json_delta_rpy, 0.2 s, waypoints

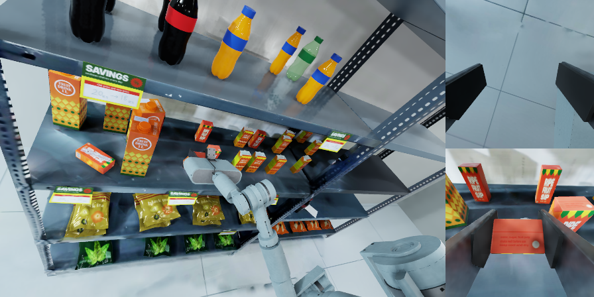R 679 -452 99, 84 -29 -47, -32 -95 1, 46. L 317 418 -361, 24 3 -97, 0 -100 -3, 88. Base. Head -42 52. Camera 333 -26 614, 42 -66 -62, -52 -74 43

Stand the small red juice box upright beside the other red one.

{"right": {"position": {"x": 20.2, "y": -10.3, "z": 4.7}, "rotation": {"roll": 3.5, "pitch": 10.0, "yaw": 1.0}, "grip": 0.47}, "left": {"position": {"x": -0.2, "y": 0.2, "z": 0.0}, "grip": 0.99}}
